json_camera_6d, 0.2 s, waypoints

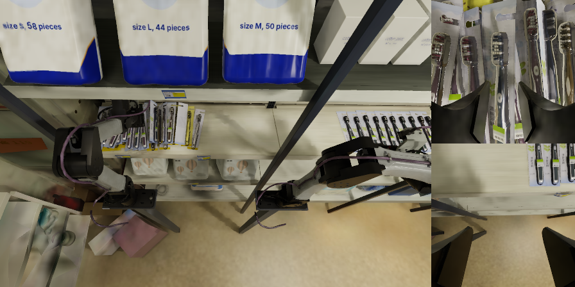R 555 51 738, 1 -46 89, 100 3 0, 87. L -361 -108 999, -3 -30 95, 100 -1 3, 36. Camera 898, 2 -46 -89
{"right": {"position": [0.555, 0.051, 0.738], "rotation": [0.023, -0.888, -0.458, 1.000, 0.026, 0.000], "gripper": 0.087}, "left": {"position": [-0.361, -0.108, 0.999], "rotation": [0.002, -0.954, -0.301, 1.000, -0.006, 0.027], "gripper": 0.036}}

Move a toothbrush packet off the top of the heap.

{"right": {"position": [0.555, 0.051, 0.738], "rotation": [0.023, -0.888, -0.459, 1.000, 0.027, 0.000], "gripper": 0.087}, "left": {"position": [-0.360, -0.104, 1.001], "rotation": [0.002, -0.956, -0.294, 1.000, -0.006, 0.027], "gripper": 0.036}}
